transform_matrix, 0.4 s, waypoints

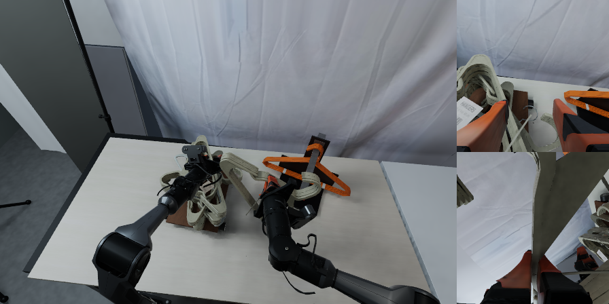R 312 -56 367, 99 5 -15, -16 47 -87, 4. L 479 138 243, 88 -27 -40, -14 -94 31, 50. Camera -95 46 946, 66 4 -75, 9 -100 2
right matrix: -0.028 -0.158 0.987 0.312 -0.880 0.473 0.051 -0.056 -0.475 -0.867 -0.152 0.367; gripper: 0.004
left matrix: 0.458 -0.145 0.877 0.479 0.217 -0.939 -0.268 0.138 0.862 0.313 -0.399 0.243; gripper: 0.050

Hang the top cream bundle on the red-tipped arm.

right matrix: 0.085 -0.220 0.972 0.256 -0.996 -0.013 0.084 -0.089 -0.006 -0.975 -0.220 0.276; gripper: 0.000
left matrix: 0.616 0.093 0.783 0.444 0.212 -0.976 -0.051 0.134 0.759 0.197 -0.620 0.245
